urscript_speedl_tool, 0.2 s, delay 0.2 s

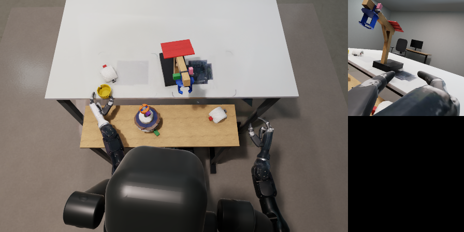R 355 939 353, -58 -14 80, 81 -22 55, 35, tips -1 86 169, 6 142 174, -6 102 117, -26 105 118, -44 107 116. L -360 1065 541, 24 1 97, -97 0 24, 86, tips -7 55 180, -6 158 187, 9 98 122, 27 101 123, 45 104 119. Camera 1085, 0 93 37, 100 0 0

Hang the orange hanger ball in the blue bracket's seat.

speedl(in_tool([0.000, 0.000, 0.000, 0.00, 0.00, 0.00]), a=5) # right
rq_move(144) # right
set_thumb([0.000, 0.000, 0.000]) # right
set_index([0.000, 0.000, 0.000]) # right
set_middle([0.000, 0.000, 0.000]) # right
set_ring([0.000, 0.000, 0.000]) # right
set_little([0.000, 0.000, 0.000]) # right
speedl(in_tool([-0.010, -0.007, 0.030, 0.01, -0.01, 0.01]), a=5) # left
rq_move(3) # left
set_thumb([0.000, 0.000, 0.000]) # left
set_index([0.000, 0.000, 0.000]) # left
set_middle([0.000, 0.000, 0.000]) # left
set_ring([0.000, 0.000, 0.000]) # left
set_little([0.000, 0.000, 0.000]) # left
